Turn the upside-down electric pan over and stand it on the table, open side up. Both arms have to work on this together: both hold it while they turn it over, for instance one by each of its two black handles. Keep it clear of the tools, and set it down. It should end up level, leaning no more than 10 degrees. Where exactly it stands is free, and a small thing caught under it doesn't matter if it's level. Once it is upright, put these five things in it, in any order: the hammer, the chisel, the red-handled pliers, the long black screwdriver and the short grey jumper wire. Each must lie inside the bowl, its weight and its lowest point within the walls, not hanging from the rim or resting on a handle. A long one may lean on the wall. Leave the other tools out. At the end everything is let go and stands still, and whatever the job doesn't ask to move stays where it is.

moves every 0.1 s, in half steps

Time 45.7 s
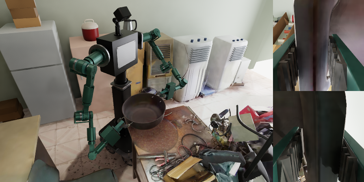C534 R473714469567461563471408474026e411699471 L549704541427485433490599488023e583684649 E500552

R503504500
R501504502 L502502499
R501506502
R501506502 L502504499
R501504502 L502504499
R503504500
R501504502497500500540 L502504499502500499540
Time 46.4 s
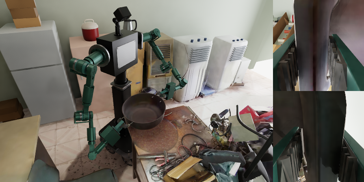C534 R473714469567461563471408474026e411699470 L549704541427484433490599488023e583684649 E500552

R501504502497500500540 L502504499502500499540
R502504499497502500534 L500502500498498497537
R500500500499502498523 L500498500497500500525
R500500500499500498511 L500500500499500498514
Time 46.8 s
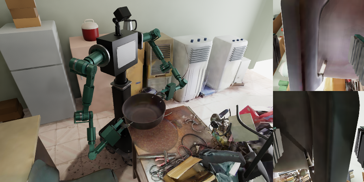C534 R474715469567462563472408474065e411699471 L550706541428487432490599491064e583684649 E500552

hold
hold
hold
hold
R491504491497500502500 L509500509503500498500
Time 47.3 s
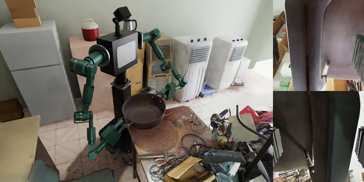C534 R473715469567462564472407475066e410699470 L550705541428487432491599490065e584684650 E500552

R484508484495500506500 L517500517505500494500
R480508482495500506500 L521502519505500494500
R480508482493500507500 L521502519505500494500
R482508481493500507500 L521502519507500493500
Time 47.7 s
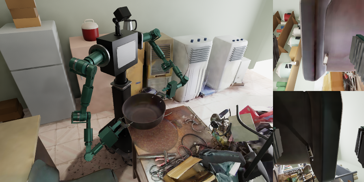C534 R469717466569468565476405479066e407698468 L554705545427493432496600494065e588682655 E500552

R482508481493500507500 L521502519507500493500
R480510482493500507500 L521502519507500493500
R480510482495500506500 L521502519507500493500e532474524
R487506489 L511502512e527478513
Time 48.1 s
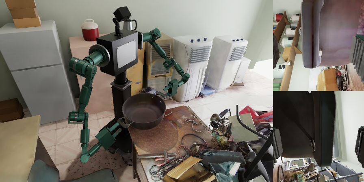C534 R466718462570475567481403483066e404697466 L558706549427500432501600500065e593678659 E500552

R498500497466512470500 L511502509498508487500
R499500498433522437500 L512502513496518474500
R500502500427524432500 L515500514494522467500
R500500500427526432500 L515500514492522469500
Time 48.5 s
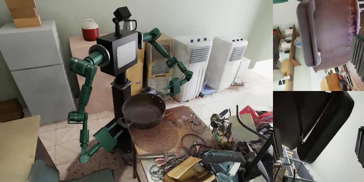C534 R466718461570475567442425533066e403697465 L561706551420512441519598495065e599672656 E500552

R500500500428526431500 L515502514493520470500
R500502500431524434500 L515502514495520469500e538454480
R500502500462514464500 L509500509497512482500e528464487
R500500500465512468500 L510500507497510485500
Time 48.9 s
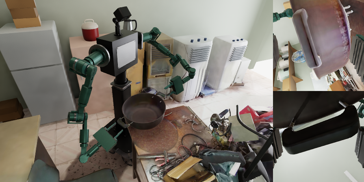C534 R466718461570475566429474566066e402697465 L563707554417526451536593488065e605664653 E500552

R500500500448518451500 L511502512495514479500
R500500500454516457500 L511500509496514481500
R500500500460512462500 L510502507497512482500
R500502500460514462500 L509502509497512482500
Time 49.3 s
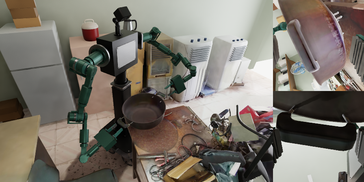C534 R466718461570475567437522575066e402697465 L565707556417536458547586482065e608660651 E500552

R499502498462514464500 L507500507497512482500
R500500500466510470500 L506500505497510485500e515474494
R500500500471510474500 L506500505496508488500e515474494
R500502500471510474500 L509500506497508490500
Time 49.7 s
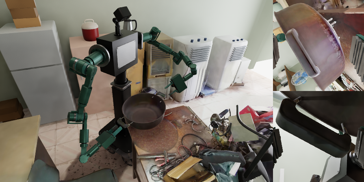C534 R466718461570475567453555569066e402697465 L567707558418544463554581476065e611655649 E500552

R500502500471510474500 L507502507499508488500
R500500500471510474500 L506502505498508487500
R500500500471510474500 L506500505496508488500
R500502500484506484500 L502500503498504494500
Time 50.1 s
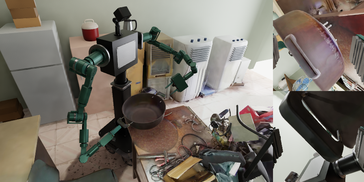C534 R465718461570476567470575559066e402697465 L568707559420550467559576471065e612653648 E500552

R500502500483506483500 L504502502500504493500
R500500500474508474500 L506502505499508488500
R500500500471508474500 L506500505496510488500
R502500499471510474500 L506502505496508488500
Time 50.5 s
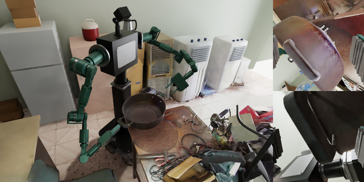C534 R465718461570476567489589544066e402697465 L569708560422556471563570467065e613651647 E500552

R499500498473510473500 L506502505498508487500e512478499
R500500500483506483500 L503500505500504493500e509480499
R500502500
hold
